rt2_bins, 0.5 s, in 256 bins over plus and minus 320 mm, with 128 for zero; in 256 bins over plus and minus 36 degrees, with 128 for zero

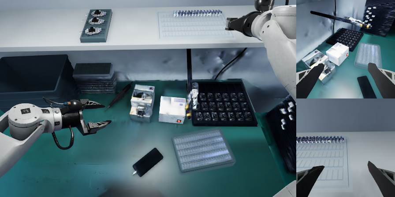R 681 -329 619, 88 0 -47, 0 -100 0, 81. L 413 182 409, 40 -77 -49, -89 -46 0, 81. Camera 67 6 995, 58 1 -82, 0 -100 -2

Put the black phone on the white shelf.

0 128 128 128 128 128 128 1 134 139 94 132 134 153 0
